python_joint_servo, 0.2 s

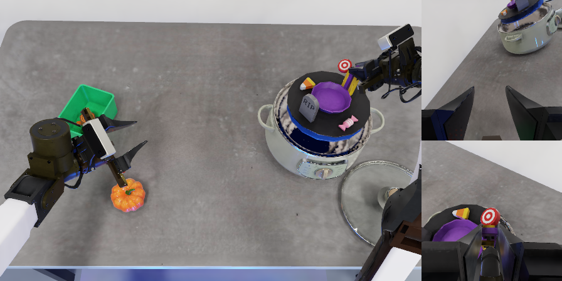R joints -18 114 119 -59 -43 -39, 495 -346 257, 59 49 -64, 59 -81 -8, 19. L joints -14 70 47 0 33 43, 350 124 226, 61 -71 -36, -78 -45 -44, 42. Camera -39 -15 904, 48 -2 -88, -1 -100 1
right.servo_j([-0.321, 1.992, 2.077, -1.038, -0.742, -0.686])
right.gripper.move(0.019)
left.servo_j([-0.244, 1.227, 0.823, -0.004, 0.572, 0.751])
left.gripper.move(0.042)

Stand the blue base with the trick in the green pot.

right.servo_j([-0.321, 1.991, 2.075, -1.034, -0.747, -0.684])
right.gripper.move(0.000)
left.gripper.move(0.043)
